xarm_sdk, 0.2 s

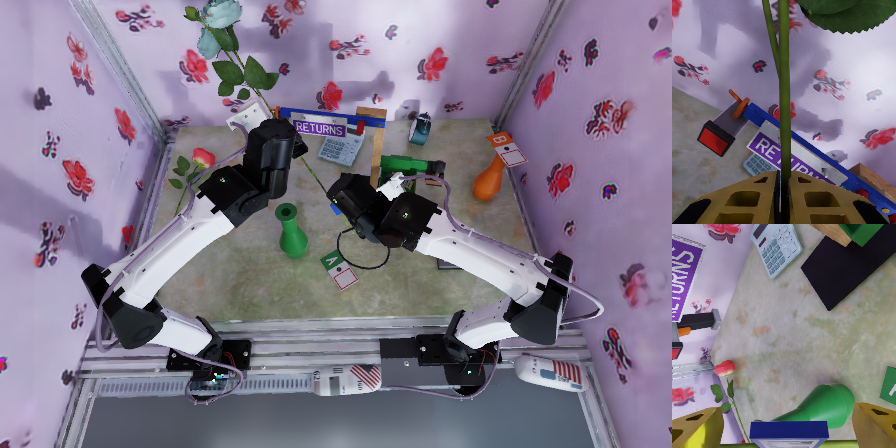R 263 -55 277, 74 19 -64, -49 -50 -71, 64. L 364 90 402, 97 -1 -25, 12 -86 50, 4. Camera -188 -22 942, 51 1 -86, -2 -100 -2
right.set_servo_cartesian([263.4, -54.7, 276.8, -132.2, -16.1, -61.4])
right.set_gripper_position(588)
left.set_servo_cartesian([364.3, 89.6, 401.9, 116.1, -56.2, 67.5])
left.set_gripper_position(39)

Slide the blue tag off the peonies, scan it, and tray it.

right.set_servo_cartesian([263.3, -53.7, 277.2, -131.9, -15.9, -61.3])
right.set_gripper_position(589)
left.set_servo_cartesian([364.3, 89.8, 401.9, 116.0, -56.2, 67.7])
left.set_gripper_position(0)
